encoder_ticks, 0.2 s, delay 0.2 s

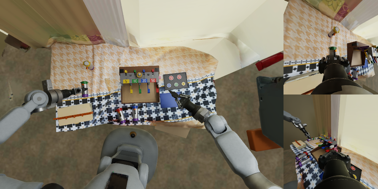R joints 19 21 -94 96 72 20 -25, 506 -176 187, 49 80 -34, 85 -53 0, 0. L joints -30 -2 98 -102 -134 32 -14, 435 345 91, 37 -38 -85, 25 -84 48, 38. Camera 364 -40 1082, 10 2 -99, 18 -98 0
2265,2288,979,3142,2864,2270,1769,0,1709,2021,3165,882,525,2407,1892,38

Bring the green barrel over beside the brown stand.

2265,2288,979,3142,2864,2270,1769,0,1709,1956,3162,706,433,2238,1755,0
